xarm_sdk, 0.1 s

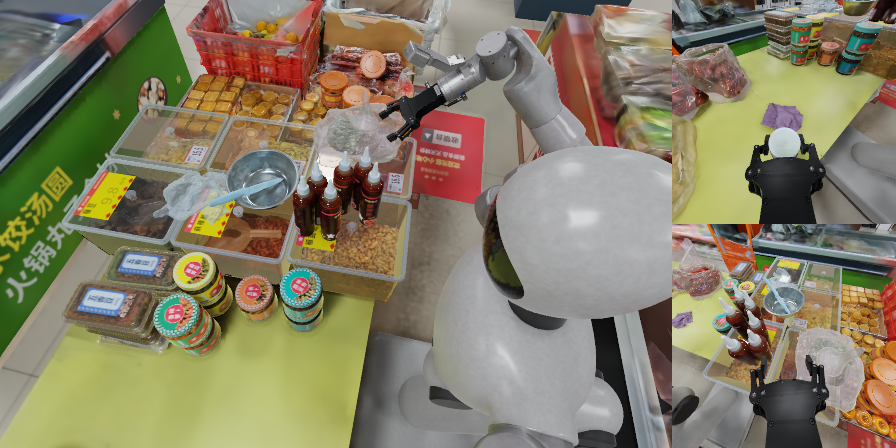R 255 -434 400, 75 28 -59, 36 -93 1, 71. L 287 498 143, 66 -56 -50, -65 -76 -1, 52. Camera 245 245 992, 11 -54 -84, -98 -21 1
right.set_servo_cartesian([255.0, -434.3, 400.4, 178.8, -53.6, 22.3])
right.set_gripper_position(850)
left.set_servo_cartesian([287.4, 498.1, 142.8, -179.2, -59.9, -41.6])
left.set_gripper_position(622)

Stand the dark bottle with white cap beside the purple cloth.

left.set_gripper_position(517)
